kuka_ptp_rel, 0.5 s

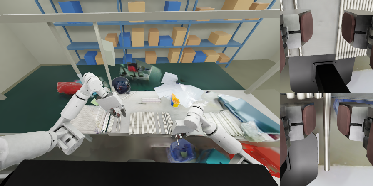R joints 118 -78 42 99 30 -108 -129, 366 -309 -12, -1 0 -100, -1 -100 0, 39. L joints -119 -91 125 -99 -30 111 -52, 505 180 119, 1 -27 -96, 3 -96 27, 49. Torso joints 362. Base. Camera 63 -2 886, 69 2 -73, 2 -100 -1

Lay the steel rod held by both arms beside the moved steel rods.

R: PTP_REL {A1 -0.37, A2 -0.59, A3 0.82, A4 -0.10, A5 -0.79, A6 -0.47, A7 -0.83}
R: GRIP(31.3)
L: GRIP(46.4)
